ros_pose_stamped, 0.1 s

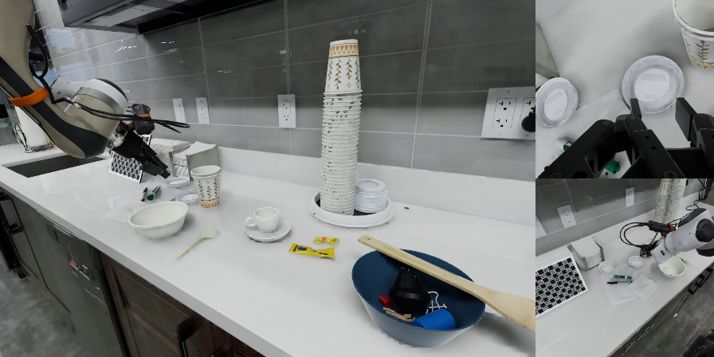R 605 194 126, 68 -3 -73, -42 -84 -35, 37. Camera 146 -567 361, 75 58 -33, 59 -80 -6
pose: {position: {x: 0.6050, y: 0.1939, z: 0.1259}, orientation: {x: -0.891, y: 0.271, z: -0.353, w: 0.090}}
gripper: {position: 0.0368}

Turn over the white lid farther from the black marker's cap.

pose: {position: {x: 0.6042, y: 0.1994, z: 0.1159}, orientation: {x: -0.901, y: 0.213, z: -0.368, w: 0.083}}
gripper: {position: 0.0361}
